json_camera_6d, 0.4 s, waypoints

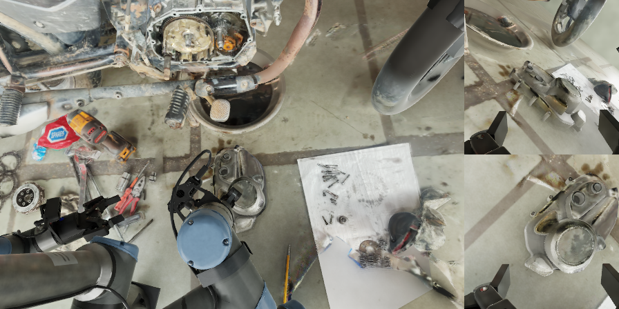R -30 138 681, 3 6 100, 63 -78 3, 88. L -318 151 782, 89 -37 27, 43 45 -79, 88. Camera 944, -10 -28 -95
{"right": {"position": [-0.030, 0.138, 0.681], "rotation": [-0.775, -0.629, 0.062, 0.631, -0.775, 0.030], "gripper": 0.088}, "left": {"position": [-0.318, 0.151, 0.782], "rotation": [-0.166, -0.816, -0.554, 0.427, 0.447, -0.786], "gripper": 0.088}}

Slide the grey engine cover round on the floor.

{"right": {"position": [-0.060, 0.126, 0.807], "rotation": [-0.976, -0.188, 0.109, 0.207, -0.957, 0.205], "gripper": 0.088}, "left": {"position": [-0.347, 0.184, 0.811], "rotation": [-0.213, -0.806, -0.552, 0.479, 0.407, -0.778], "gripper": 0.088}}
